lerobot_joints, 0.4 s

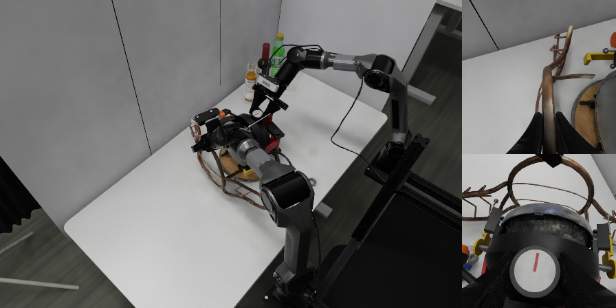R joints 14 115 -95 53 66 -89, 404 -32 224, 5 80 -60, 100 -9 -4, 42. L joints -22 99 -77 10 31 -10, 454 156 205, 61 -16 -78, -27 -96 -2, 12. Camera -79 637 1054, 41 -46 -79, -74 -67 0
{"right_j1.pos": 13.7, "right_j2.pos": 114.7, "right_j3.pos": -95.5, "right_j4.pos": 53.2, "right_j5.pos": 65.8, "right_j6.pos": -89.0, "right_grip.pos": 42, "left_j1.pos": -22.1, "left_j2.pos": 99.1, "left_j3.pos": -77.2, "left_j4.pos": 9.9, "left_j5.pos": 31.0, "left_j6.pos": -10.1, "left_grip.pos": 12}

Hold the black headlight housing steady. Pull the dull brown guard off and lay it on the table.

{"right_j1.pos": 13.7, "right_j2.pos": 114.7, "right_j3.pos": -95.4, "right_j4.pos": 53.2, "right_j5.pos": 65.8, "right_j6.pos": -89.0, "right_grip.pos": 25, "left_j1.pos": -19.4, "left_j2.pos": 97.2, "left_j3.pos": -77.9, "left_j4.pos": 5.0, "left_j5.pos": 30.2, "left_j6.pos": -4.5, "left_grip.pos": 0}
